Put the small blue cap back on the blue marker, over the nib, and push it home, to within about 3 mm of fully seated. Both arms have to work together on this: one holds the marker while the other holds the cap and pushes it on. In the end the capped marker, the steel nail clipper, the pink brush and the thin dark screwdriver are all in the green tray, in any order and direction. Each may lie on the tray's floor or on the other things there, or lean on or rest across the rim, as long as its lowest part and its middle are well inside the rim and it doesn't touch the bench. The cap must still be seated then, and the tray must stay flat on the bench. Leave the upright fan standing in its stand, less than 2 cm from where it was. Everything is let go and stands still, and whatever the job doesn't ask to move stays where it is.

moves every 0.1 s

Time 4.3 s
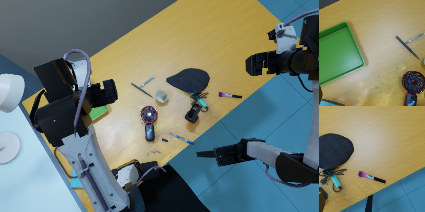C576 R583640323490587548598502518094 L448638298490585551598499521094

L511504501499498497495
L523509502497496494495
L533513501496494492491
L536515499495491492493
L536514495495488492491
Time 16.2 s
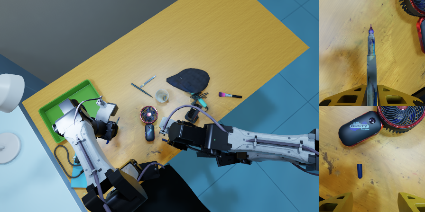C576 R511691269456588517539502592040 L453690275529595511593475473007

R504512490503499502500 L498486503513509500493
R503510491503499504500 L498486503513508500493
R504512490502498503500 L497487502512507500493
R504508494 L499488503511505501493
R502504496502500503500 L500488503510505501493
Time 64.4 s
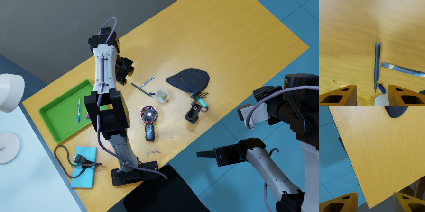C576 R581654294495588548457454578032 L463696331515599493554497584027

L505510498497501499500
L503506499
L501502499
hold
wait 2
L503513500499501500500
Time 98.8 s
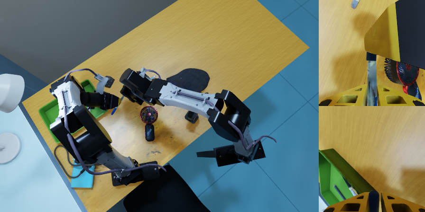C576 R461697316442578524567562460009 L456696307572568517568436464007

R499502494 L502499502
R500501494 L502499502
R500501495 L502498502
R500501495 L502498502
R500500495 L502498502
R500500496 L502498503
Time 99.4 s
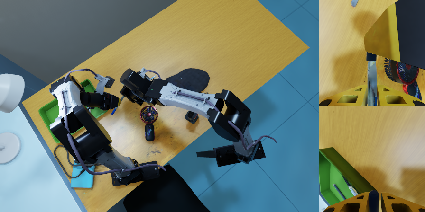C576 R461697316442578523567562460009 L456696306572568516568436464007

R499500496 L502499503
R499501497 L502499503
R499501497 L502499503
R499501497 L502499503
R499501497 L502499503
R499501497 L502499503
R499501497 L502499502
R499501497 L502499503
R499500497 L502499502
R501501500 L502499503
R503501503 L502499502
R503501503 L502499502
R504501506 L502499502
R506501508 L502499502
R507501510 L501499501
R507501511
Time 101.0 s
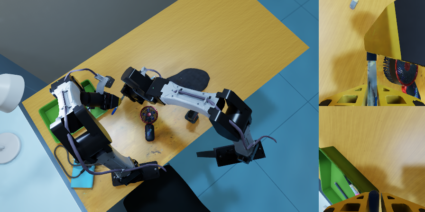C576 R462696316440577521567562460009 L456696307572567517568436464007

R507502510
R506503510
R506503510502501498492
R506503510502501497492
R506503510502501497492
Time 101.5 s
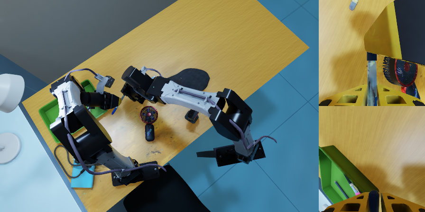C576 R462696317440577520567563461009 L457696307573567517568436464007

R506503510502502498492
R504502510502502498492
R505503509501502498492
R504502509502502498492
R503501509502502499492
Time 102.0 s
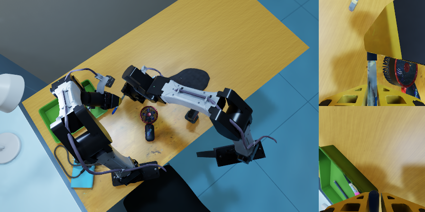C576 R462696317440577519568563462009 L457696307573567517567436463007

R503501508502503499492
R503502508501503499492 L498501499
R503502507501503499492 L499501499
R502502507501503499492 L499501499
R503502506501503499492 L498501498
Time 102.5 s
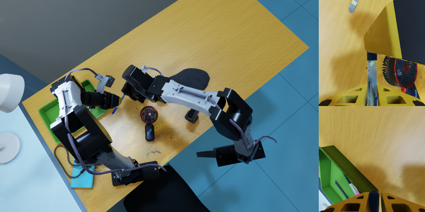C576 R462696317440577520568563462009 L457696307573566518567436463007

R503503506 L498501498
R502503505 L498502498
R502503504 L498502498
R502503503 L498501498
R501503502 L498502498
R501503502 L498502498
R501503502 L498501498
R501503502 L498501498
R501503502 L498501498
R501503502 L499501498
R501503502 L499501498
R501503501 L499501499
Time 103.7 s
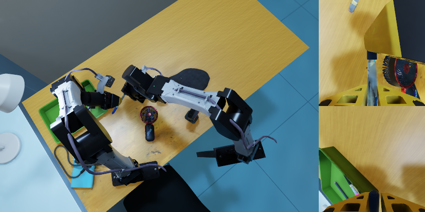C576 R462696317440578520568562461009 L457696307573566518567436463007

R501502501
R501502501
R501502501
R501501501
hold
R503501505
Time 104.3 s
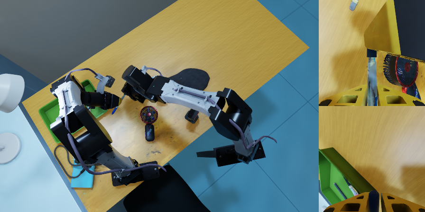C576 R463696318441578521568562461009 L457696307572567517568436463007

R505501508500499500492
R504499506
R505499507
R505499508500499500492
R505499509
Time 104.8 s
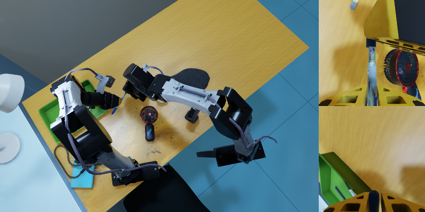C576 R464697320441578522568562460009 L457696307572567517568436463007

R506499510500500500492
R506499511
R506499510
R503498506
R499494501
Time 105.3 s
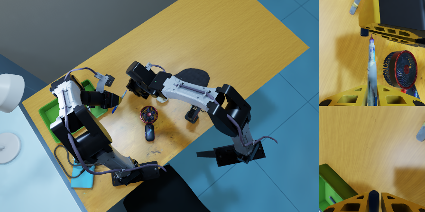C576 R467701323446581522569558457009 L457695308573566518567436463007

R495484499501497505492 L500503497
R494480498501497506492 L500503496
R494480498501497506492 L500503496
R494481498501497506492 L500503496
R495482498501498505492 L500503496
R496483498501498504492 L500503496
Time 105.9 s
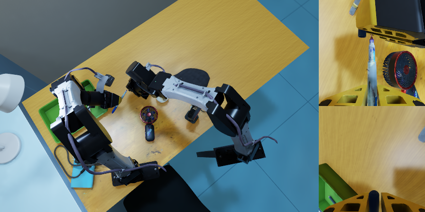C576 R467701323445580522569559458009 L457695308573566518567436463007

R497484499501499504492 L500503496
R498485500501499503492 L500503497
R499490500 L500502497
R500496501 L501502498
L501501499
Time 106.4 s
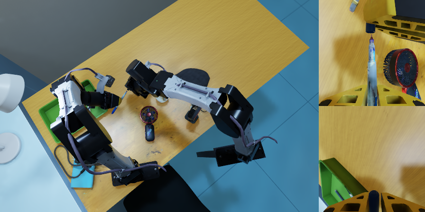C576 R466697323442578522568562460009 L457696307572567517568436463007

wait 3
R499500499
R498500498
R497499498
R496499497
R495499496500499501492
R495499495
R495499495
R495499494
R494499494500499501492
R494499493
R492499490
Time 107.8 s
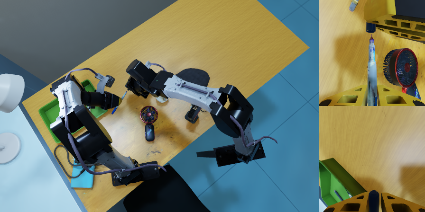C576 R466697323442579522568561460009 L457696307572567517568436463007

R490499487
R488499484
R488499482
R486499478
R484499475
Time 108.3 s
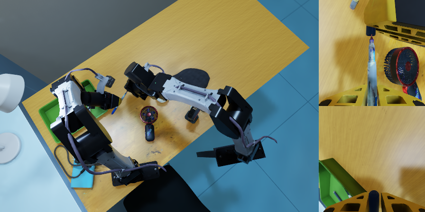C576 R464697321443579523568561460009 L457696307572568516568437463007

R485498476499497502492
R489500481 L501499501
R493500487
R492500485 L501499501
R490500483 L501499501
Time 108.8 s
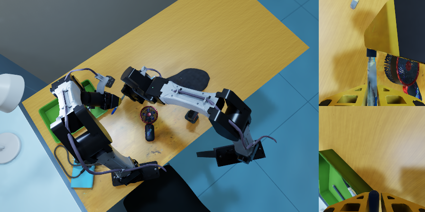C576 R462697317442578523568562461009 L456696307572568516568437463007

R489500481 L501499501
R490500482
R490500483
R491500483498498501492
R491500483498498501492
